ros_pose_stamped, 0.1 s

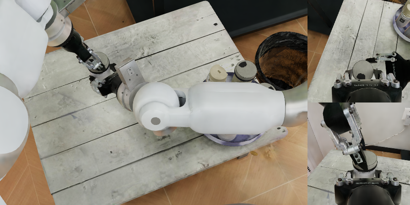R 668 79 411, 80 20 -57, 25 -97 0, 54. L 668 78 459, 7 -37 -93, -97 -25 3, 56. Camera 123 156 1265, 42 -18 -89, -39 -92 0
right_pose: {position: {x: 0.6681, y: 0.0785, z: 0.4105}, orientation: {x: -0.879, y: -0.111, z: -0.460, w: 0.056}}
right_gripper: {position: 0.0536}
left_pose: {position: {x: 0.6678, y: 0.0782, z: 0.4594}, orientation: {x: 0.777, y: -0.600, z: 0.142, w: 0.129}}
left_gripper: {position: 0.0564}

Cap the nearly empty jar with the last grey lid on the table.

right_pose: {position: {x: 0.6680, y: 0.0775, z: 0.4094}, orientation: {x: -0.879, y: -0.111, z: -0.460, w: 0.057}}
right_gripper: {position: 0.0129}
left_pose: {position: {x: 0.6687, y: 0.0776, z: 0.4554}, orientation: {x: 0.779, y: -0.602, z: 0.132, w: 0.115}}
left_gripper: {position: 0.0158}
